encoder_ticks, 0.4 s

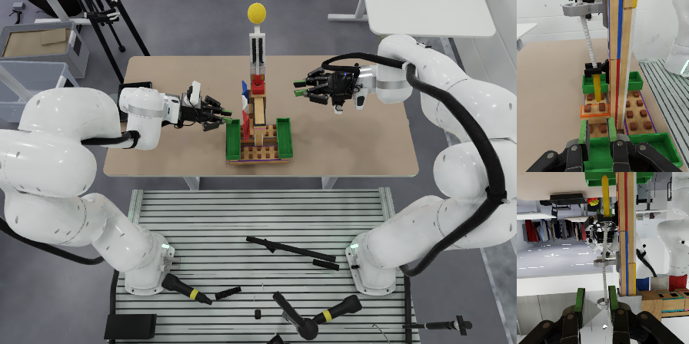R joints 34 -10 -27 -138 82 104 54, 452 -125 265, -1 98 -17, -100 -1 1, 26. L joints -43 -6 30 -146 -86 118 137, 424 111 148, 3 -94 -34, -100 -3 0, 21. Camera -192 -1 1043, 41 1 -91, 0 -100 -1
2432,1933,1735,477,2982,3226,2659,26,1560,1975,2386,392,1074,3393,3611,21

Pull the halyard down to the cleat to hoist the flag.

done
